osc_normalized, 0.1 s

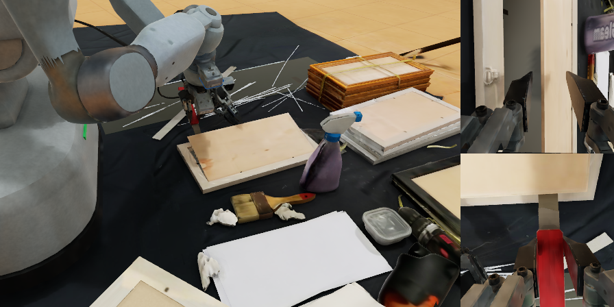R 300 127 86, -5 34 -94, -99 -15 -1, 23. L 428 112 63, 48 -70 -53, 8 -56 82, 30. Camera 146 -757 610, 23 78 -59, 96 -28 0

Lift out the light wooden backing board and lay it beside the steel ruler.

[0.000, 0.000, 0.000, 0.000, 0.000, 0.000, 1.00, 0.028, -0.034, -0.019, 0.000, 0.000, 0.000, 0.38]
